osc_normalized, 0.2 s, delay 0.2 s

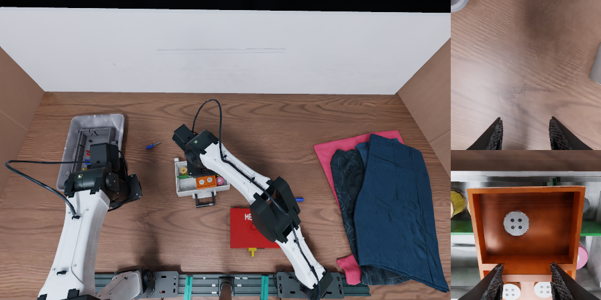R 353 83 83, 12 3 -99, 17 -99 -1, 32. L 246 296 164, 19 5 -98, 36 -93 2, 32. Camera 41 18 876, 45 -1 -89, 0 -100 1

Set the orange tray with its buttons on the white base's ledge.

[0.001, -0.002, -0.004, -0.004, 0.003, -0.001, 0.44, 0.000, 0.000, 0.000, 0.000, 0.000, 0.000, 0.29]
